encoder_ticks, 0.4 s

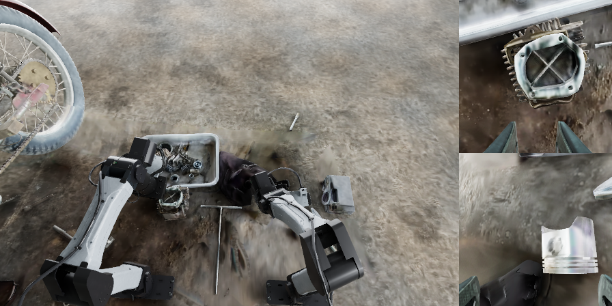R joints 24 88 45 -30 43 103, 309 -241 84, 47 -54 -70, -88 -21 -43, 80. L joints -9 76 77 -77 0 0, 254 212 214, 23 -3 -97, -15 -99 0, 28. Camera -89 -40 972, 55 3 -84, 4 -100 -1
2318,3049,2560,1701,2542,3218,80,1945,2914,2922,1169,2047,2045,28

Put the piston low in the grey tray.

2269,3111,2482,1866,2522,3150,80,1945,2914,2922,1169,2047,2045,28
